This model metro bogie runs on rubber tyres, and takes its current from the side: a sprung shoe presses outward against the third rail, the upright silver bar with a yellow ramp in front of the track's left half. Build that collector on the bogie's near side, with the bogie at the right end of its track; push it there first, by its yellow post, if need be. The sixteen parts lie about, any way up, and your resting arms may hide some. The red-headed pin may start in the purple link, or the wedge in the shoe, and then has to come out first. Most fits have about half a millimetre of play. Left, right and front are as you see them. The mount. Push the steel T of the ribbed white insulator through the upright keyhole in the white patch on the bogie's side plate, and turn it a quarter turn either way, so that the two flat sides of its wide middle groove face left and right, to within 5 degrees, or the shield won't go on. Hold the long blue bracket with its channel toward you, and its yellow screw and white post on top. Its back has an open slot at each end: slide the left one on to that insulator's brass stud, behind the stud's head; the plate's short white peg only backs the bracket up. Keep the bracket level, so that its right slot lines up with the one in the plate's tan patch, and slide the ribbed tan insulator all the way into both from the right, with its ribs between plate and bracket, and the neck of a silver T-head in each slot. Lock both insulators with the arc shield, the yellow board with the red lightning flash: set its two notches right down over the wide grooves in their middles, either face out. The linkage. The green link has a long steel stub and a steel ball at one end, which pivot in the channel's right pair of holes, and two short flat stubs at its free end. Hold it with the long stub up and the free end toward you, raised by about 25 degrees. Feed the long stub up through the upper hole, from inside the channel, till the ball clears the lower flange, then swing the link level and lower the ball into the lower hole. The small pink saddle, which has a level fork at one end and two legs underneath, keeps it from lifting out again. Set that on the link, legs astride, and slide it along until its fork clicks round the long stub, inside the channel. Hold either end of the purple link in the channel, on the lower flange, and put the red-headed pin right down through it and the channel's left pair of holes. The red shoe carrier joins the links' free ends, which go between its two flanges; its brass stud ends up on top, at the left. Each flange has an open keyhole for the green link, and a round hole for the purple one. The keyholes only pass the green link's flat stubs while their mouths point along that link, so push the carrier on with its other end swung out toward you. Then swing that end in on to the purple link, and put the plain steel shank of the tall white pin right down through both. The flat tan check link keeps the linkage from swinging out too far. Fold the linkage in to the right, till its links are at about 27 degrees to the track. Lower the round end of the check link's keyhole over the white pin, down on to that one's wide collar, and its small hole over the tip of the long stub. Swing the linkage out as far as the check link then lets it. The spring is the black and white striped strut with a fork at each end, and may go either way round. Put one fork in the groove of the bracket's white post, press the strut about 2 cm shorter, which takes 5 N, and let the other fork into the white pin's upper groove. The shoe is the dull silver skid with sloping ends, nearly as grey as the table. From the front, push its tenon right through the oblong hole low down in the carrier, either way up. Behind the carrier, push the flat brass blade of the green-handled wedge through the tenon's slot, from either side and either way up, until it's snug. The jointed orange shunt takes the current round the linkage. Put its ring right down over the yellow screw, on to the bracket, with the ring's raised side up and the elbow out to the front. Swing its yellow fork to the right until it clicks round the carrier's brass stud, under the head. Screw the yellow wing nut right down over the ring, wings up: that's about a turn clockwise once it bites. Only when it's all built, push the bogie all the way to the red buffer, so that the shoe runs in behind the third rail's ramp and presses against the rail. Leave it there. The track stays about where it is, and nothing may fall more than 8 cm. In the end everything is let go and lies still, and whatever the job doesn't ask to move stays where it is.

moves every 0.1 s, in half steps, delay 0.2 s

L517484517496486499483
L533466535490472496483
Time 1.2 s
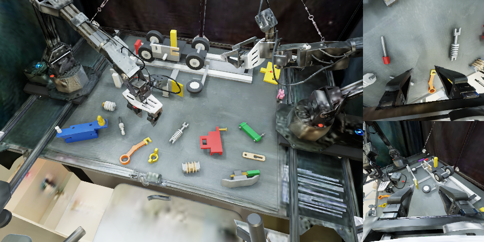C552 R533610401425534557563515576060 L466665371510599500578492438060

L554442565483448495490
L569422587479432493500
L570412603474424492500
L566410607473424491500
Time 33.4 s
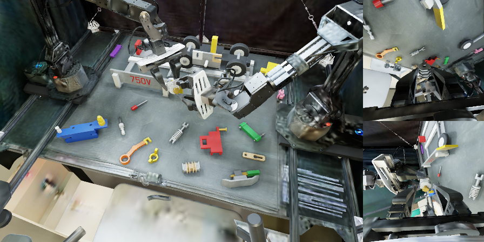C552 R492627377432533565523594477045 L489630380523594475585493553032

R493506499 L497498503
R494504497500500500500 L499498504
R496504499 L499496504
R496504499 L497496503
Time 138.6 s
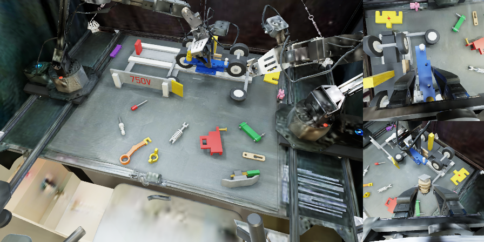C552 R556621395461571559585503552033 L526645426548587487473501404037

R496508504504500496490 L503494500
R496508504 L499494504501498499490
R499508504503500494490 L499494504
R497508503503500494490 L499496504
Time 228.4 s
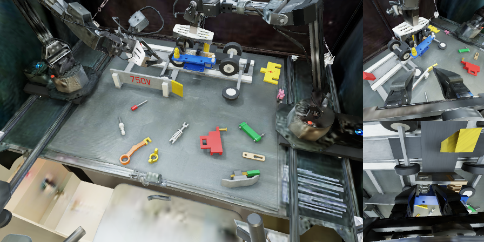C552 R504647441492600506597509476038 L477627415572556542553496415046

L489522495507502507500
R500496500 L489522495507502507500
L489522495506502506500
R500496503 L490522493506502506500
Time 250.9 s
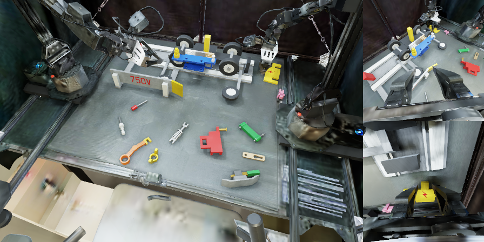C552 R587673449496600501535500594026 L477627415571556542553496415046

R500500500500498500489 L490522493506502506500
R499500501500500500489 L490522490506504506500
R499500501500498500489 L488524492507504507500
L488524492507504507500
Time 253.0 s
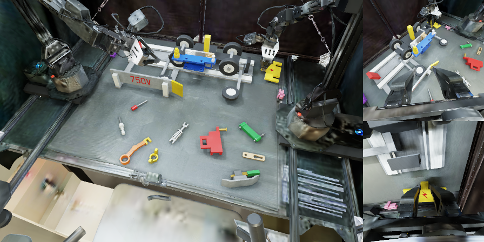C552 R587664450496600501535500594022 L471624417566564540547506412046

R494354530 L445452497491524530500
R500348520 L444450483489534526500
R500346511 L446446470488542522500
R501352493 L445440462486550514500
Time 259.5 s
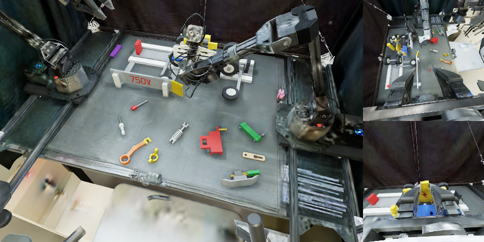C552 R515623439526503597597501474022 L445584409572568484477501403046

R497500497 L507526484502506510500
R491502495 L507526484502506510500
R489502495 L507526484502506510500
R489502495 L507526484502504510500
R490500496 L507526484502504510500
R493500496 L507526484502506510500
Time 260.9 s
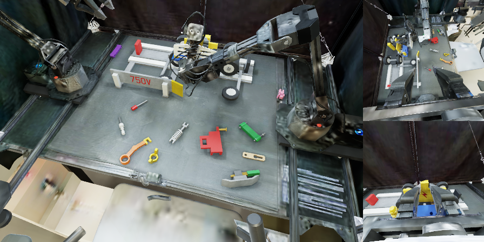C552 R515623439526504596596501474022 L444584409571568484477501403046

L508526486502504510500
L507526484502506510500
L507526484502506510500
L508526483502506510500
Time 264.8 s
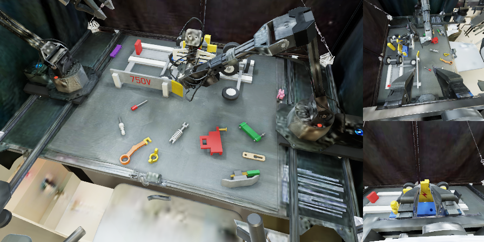C552 R514624437524500597597499476022 L445584409572568484478501403046

R504496507499500501490 L508526483502506510500
R504484507499502504490 L507528484502504510500
R503478506 L507528484502504510500
R503476506502502504490 L507528484500506511500
R507484507 L507528481500506511500
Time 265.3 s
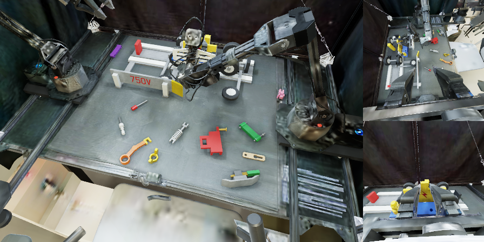C552 R514624437524501597597499476022 L445584409572568484478501403046

R510494510503502500490 L507528484500506511500
R512498511 L507528487502504510500
R513502512504502498490 L507528487502504510500
R509500508503500500490 L508528486502504510500
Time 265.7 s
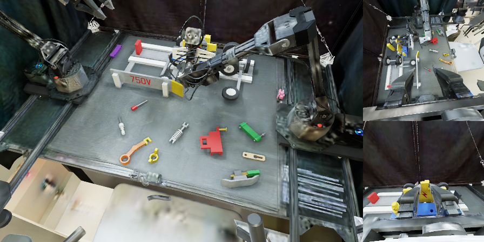C552 R513623438525500597597499475022 L445584409572568483477501403046

R503500506501500501490 L507528484500504511500
R502500504 L507528484500504511500
R503500503 L507528484502504510500
R504500504 L507528487502504510500
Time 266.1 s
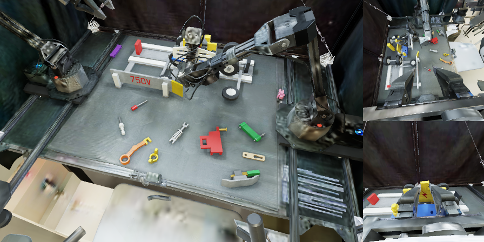C552 R514623438525499597597500475022 L445584409572568484477501403046

R504502504 L507528484502504510500
R504500504 L508528483500504511500
R503500506 L505528483500506511500
R504500504 L505528483500506511500
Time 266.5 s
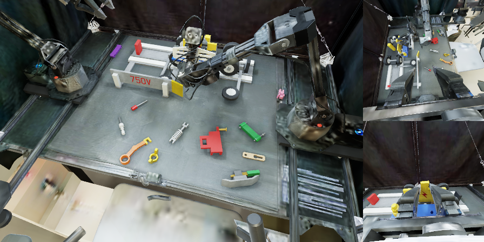C552 R514623438525499597597500475022 L445584409572568484478501403046

R503500503 L507528484502506510500
L507528484503504511500
R504500504 L507528484502504510500
R504500504 L507526484502506510500
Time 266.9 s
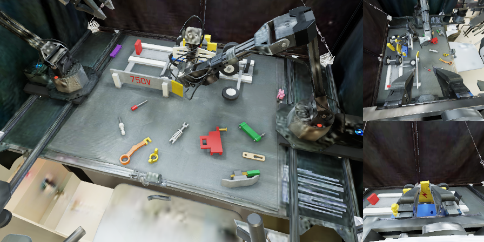C552 R514623438525499597597500475022 L445584409572568484477501403046

R504500504 L507526484502506510500
R504500504 L507526484502506510500
R504500504 L507526484502504510500
R510496507 L507528484502504510500
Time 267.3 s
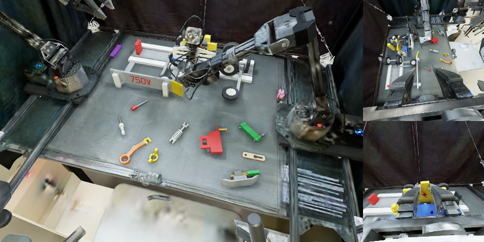C552 R514623438525499597597500475022 L445584409572568484477501403046

R517492511501502501490 L507528484502506510500
R516492510 L505528483500506511500
R514490508 L508528483500506511500
R509494505 L507526484502506510500
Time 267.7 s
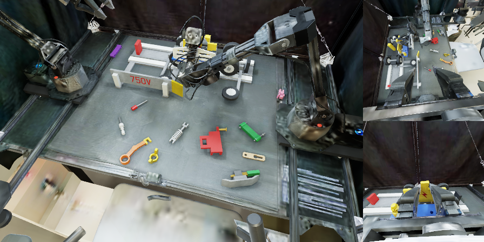C552 R514623438525499597597499475022 L445584409572568484477501403046

R503496503 L507528487502504510500
R499500501 L508526486502504510500
L508528486502504510500
L507528484502504510500
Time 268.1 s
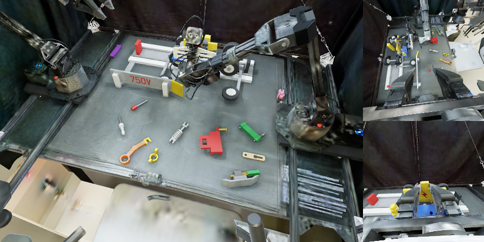C552 R514623438525499597597500475022 L445584409572568483477501403046

L507528487502504510500
L507528484500506511500
L507528484502506510500
L507528484502504510500
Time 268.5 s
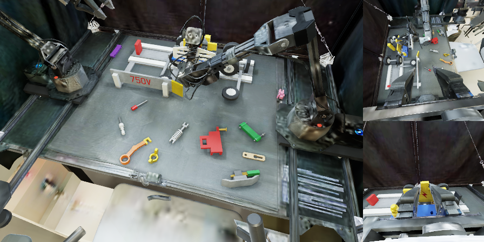C552 R514623438525499597597500475022 L445584409572568483477501403046

L505528486502504510500
L507528484502504510500
L507528484502506510500
L508530483500506511500
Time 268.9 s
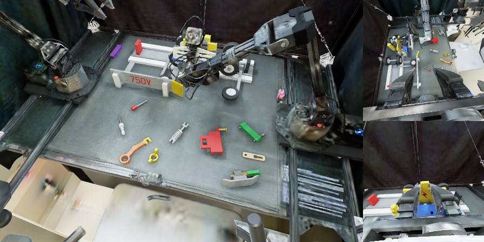C552 R514623438525499597597500475022 L445584409572568484478501403046

L507528484500506511500
L507528484502504510500
L508528486502504510500
L507528484502504510500
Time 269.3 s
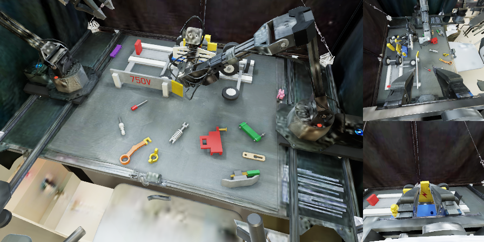C552 R514623438525499597597500475022 L445584409572568484477501403046

L508528483502506510500
L505528483500506511500
R504504498499498499490 L505528483500506511500
R510510501496500496490 L507528484502504510500
R510512498496500496490 L508528486502504510500
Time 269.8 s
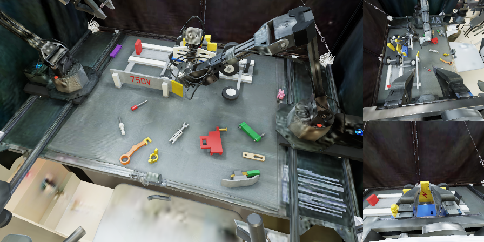C552 R514623438525499597597500475022 L445584409572568484477501403046

R508510500 L508528486502504510500
R506510500497498497490 L507528484502506510500
R503512500 L507528484500506511500
R503512500 L507528484502506510500
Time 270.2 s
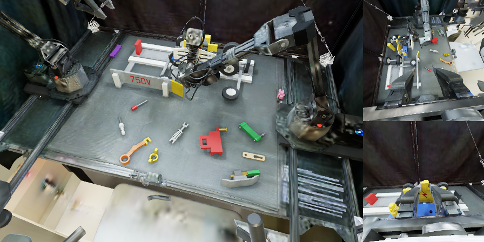C552 R515625438525500597597499475022 L445583409572568484478501403046

R504512501 L507530484503504511500
R504512501 L507528484503504511500
R506510500 L505528483500506511500
R501506499 L507528484500506511500
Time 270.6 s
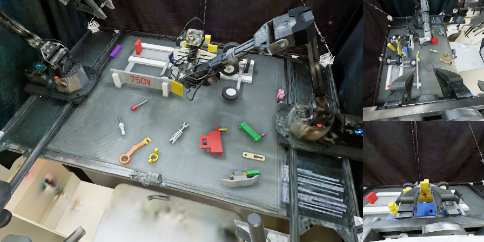C552 R514625438525501597597500476022 L445584409572568484478501403046

R497504500499500499490 L508528486502504510500
R497502500 L508528486502504510500
R499504501 L508526486502504510500
L507528484502504510500
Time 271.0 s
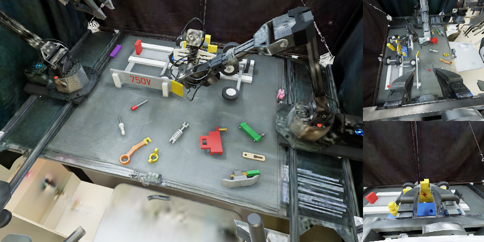C552 R514626438525501597597500475022 L445584409572568484477501403046

L507528484502504510500
L507528484502506510500
L507528481500506511500
L508528483500506511500
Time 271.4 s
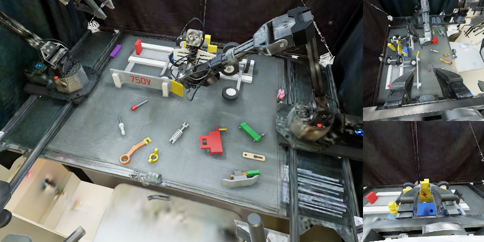C552 R514626439525501597597499475022 L445583409572568484478501403046

L507528484502504510500
L507528484502506510500
L507528484502504510500
L508528486502504510500
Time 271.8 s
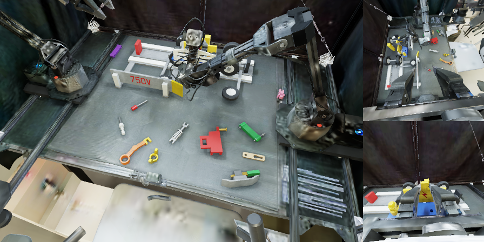C552 R514626439525501597597499475022 L445583409572568484477501403046

L507528484502506510500
L507528484500506511500
L507528484500506511500
L508528486500504511500
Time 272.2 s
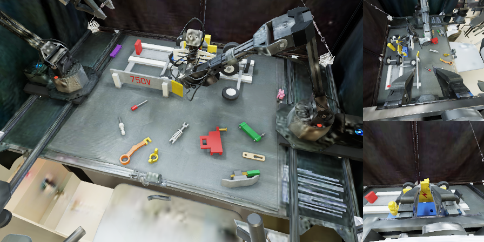C552 R514626439525501597597499475022 L445583409572568484477501403046

L508528486502504510500
L507530487503504511500
L508528486502504510500
L507528484502504510500
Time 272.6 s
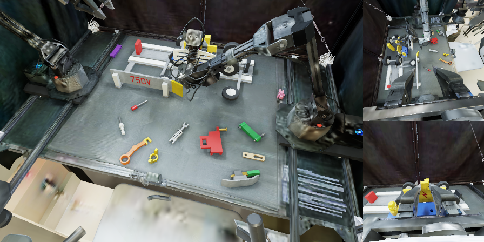C552 R514626439525501597597499475022 L445583409572568484477501403046

L507528484500504511500
L507528484502504510500
L505528483500506511500
R503504500 L508528483500506511500
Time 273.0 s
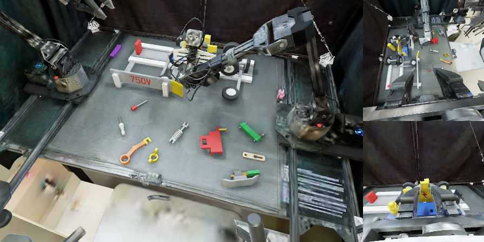C552 R514626439525501597597499475022 L445584409572568484477501403046

R507512498500500497490 L507528484502504510500
R506514497 L508528486502504510500
R506518497 L507528484502506510500
R504516498 L505528483502506510500
R504518498 L507528484502506510500
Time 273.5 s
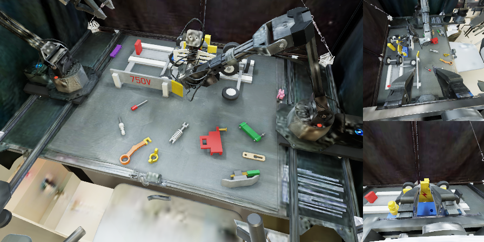C552 R514627439525501597597499475022 L445583409572568484477501403046

R504518498 L507528484500504511500
R506518497 L507528484500504511500
R503510500500500500490 L507528484502504510500
R500506500 L507528484502506510500
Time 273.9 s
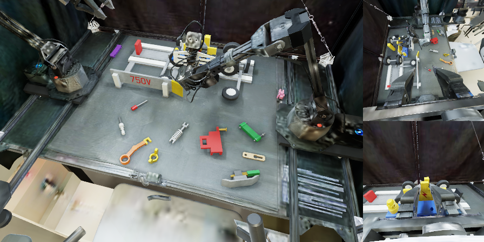C552 R514628439525501597597499475022 L445583409572568484477501403046

R499508499 L508528483500506511500
R499506499 L507528484500506511500
R499504499 L507528484502504510500
R501504499 L507528487502504510500
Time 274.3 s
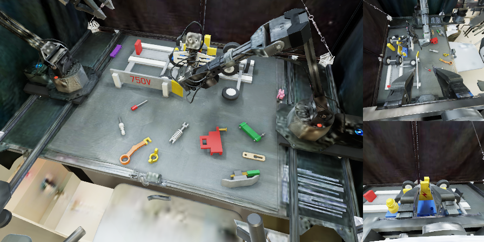C552 R514629439525501597597499475022 L445583409572568483477501403046

R500506500 L508528486502504510500
R500506500 L508528483500504511500
R499506499 L507528484500504511500
R500504500 L507528484502506510500
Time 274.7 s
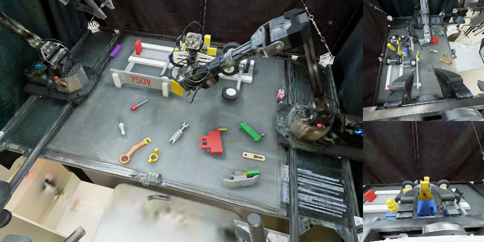C552 R514629439525501597597499475022 L445583409572568484477501403046

R500504500 L507528484502506510500
R500504500 L507528484502504510500
L507528484502504510500
R500504497 L507528484500506511500
L507528484500506511500
L507528484500504511500
L508528486502504510500
L505528486503504511500
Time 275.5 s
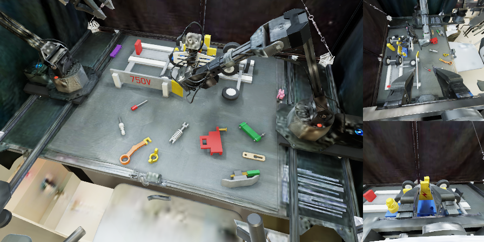C552 R514629439525501597597499475022 L445583409572568483477501403046

L507528484503504511500
L508530483500506511500
L507526481500506511500
L507526484502504510500
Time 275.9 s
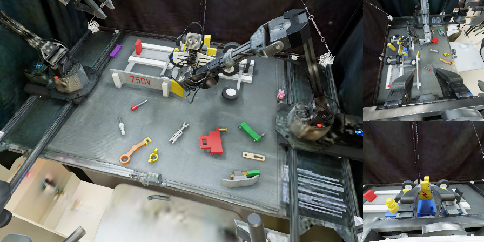C552 R514629439525501597597499475022 L444584409572568484477501403046

L507526484502504510500
L508528486502504510500
L507524481502506510500
L508526483500506511500
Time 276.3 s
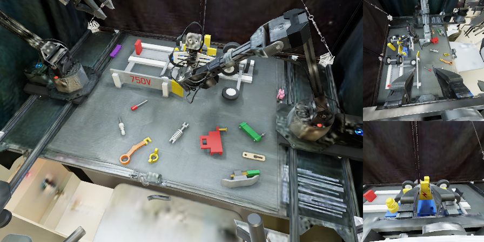C552 R514629439525501597597499475022 L445584409572568484478501403046

L507528481500506511500
L507528484502504510500
L508526486502504510500
L508526483502506510500
L507526481502506510500
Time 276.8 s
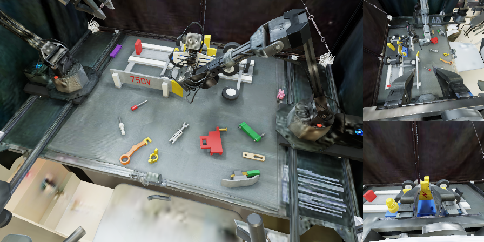C552 R514629439525501597597499475022 L444584409572568484478501403046

L508526483502506510500
R504504501 L508528483500506511500
R508510500503500500490 L508528483500506511500
R507510498 L507528484502504510500
R503512500 L508528486502504510500
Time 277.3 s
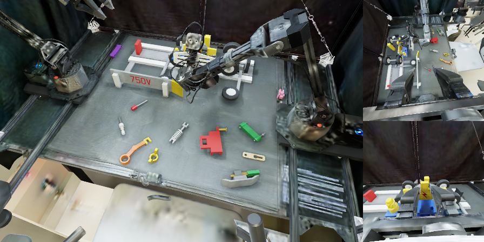C552 R514629439525501597597500475022 L444584409572568483477501403046

R500510500 L508526486502504510500
R500512500 L507526484502506510500
R504512501 L507528484502506510500
R501506501 L508528486502504510500
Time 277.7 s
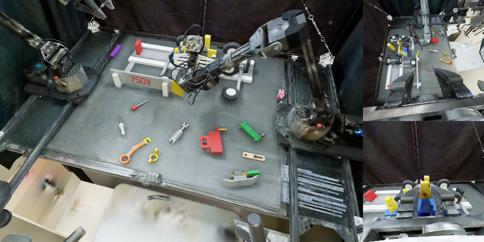C552 R514631438524500597597500476022 L444584409572568484477501403046

R499502501500500500490 L508528486502504510500
L507528484500504511500
L507526484500504511500
L507526484502506510500
L508528483502506510500
L508526483500504511500
L507528484500504511500
L507528484502504510500
L508528486502504510500
L508526483502506510500
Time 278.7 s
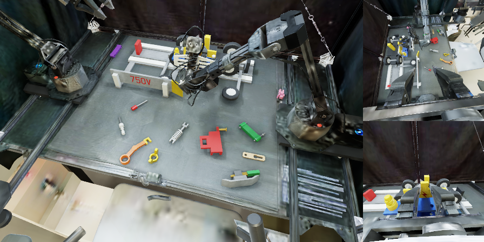C552 R514631438524499597597500476022 L444584409572568484478501403046

L507526481500506511500
L508526483500506511500
L508526483502506510500
L508526486502506510500
L507528484502504510500
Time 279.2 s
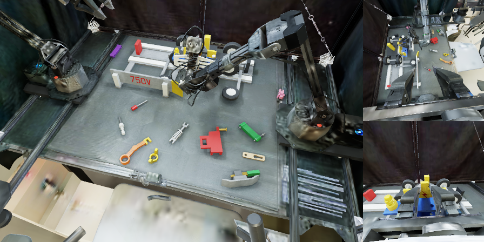C552 R514631438524499597597500476022 L444584409572568484477501403046

R500502500500500500527 L508526486502504510500
R500500500500500500527 L508528486502504510500
R494492486501500501518 L508528483500504511500
R489486473503498503500 L508528483502506510500
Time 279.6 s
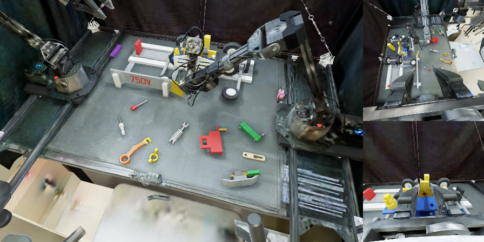C552 R514633438524501597597499476045 L444584409572568484477501403046

R485488464 L508528483502506510500
R482488458 L508526483502504510500
R484486462 L507526484502504510500
R488482475 L508528483500506511500
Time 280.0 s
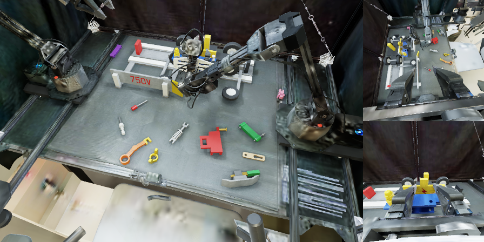C552 R513633435524501597597499476047 L445584409572568484478501403046

R491484478 L507526481499506510500
R491484478 L508526483502506510500
R490486476 L508528486502504510500
R488486475 L508528486502504510500
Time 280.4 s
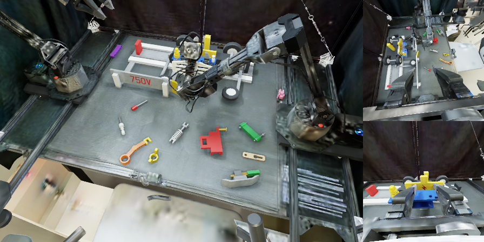C552 R513633432524501597597499476047 L444584409572568484477501403046

R491486483 L508528486502504510500
R496486490503500503500 L507528484502504510500
R497488494 L507528484502506510500
R496486496 L508528483500506511500
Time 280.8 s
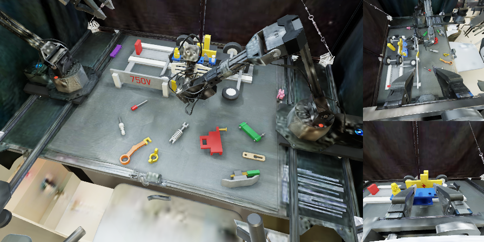C552 R512633430524501597597499476047 L445584409572568484478501403046

R496486496 L507528484500506511500
R494484494 L507528484502504510500
R494484494 L507526487502504510500
R494484494 L507528484502504510500
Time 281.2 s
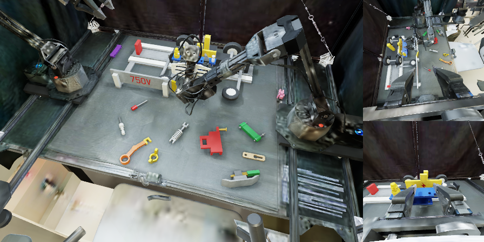C552 R513634430525501597597498475047 L445584409572568484477501403046

R494484494 L507528484500504511500
R496484496 L507528484502506510500
R496486496 L507528484502506510500
R494484494 L507528484500506511500
R494484494 L507528484502504510500
R496484496 L507528484502504510500
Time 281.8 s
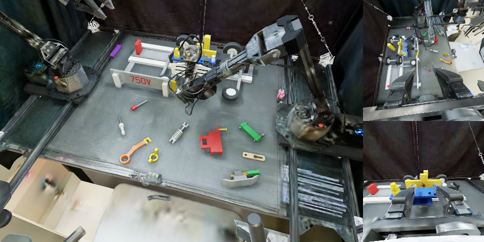C552 R512634430525501597597499475047 L445584409572568484477501403046

R494482494 L508528486502504510500
R496484496 L505528483500506511500
R494486494 L508530483500506511500
R496486496 L507528484502506510500
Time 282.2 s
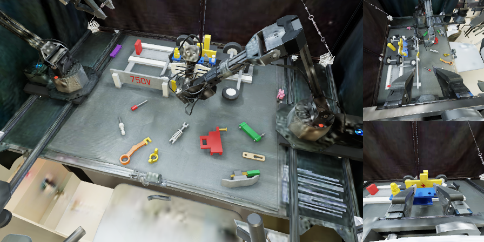C552 R513634430525501597597499475047 L445583409572568484478501403046

R494486494 L507528484502504510500
R496488496 L505528486502504510500
R496488496 L507528484502504510500
R496488496 L507528484502506510500
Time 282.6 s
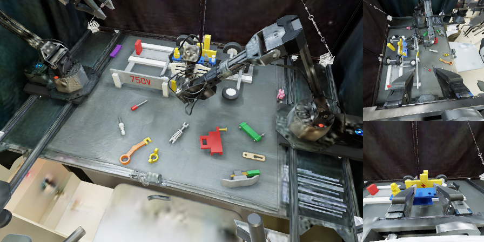C552 R513633430525501597597499475047 L445583409572568484477501403046

R496488496 L507530484502506513500
R496488496 L507528484500506511500
R496488496 L507526484502504510500
R496488496 L507526484502504510500
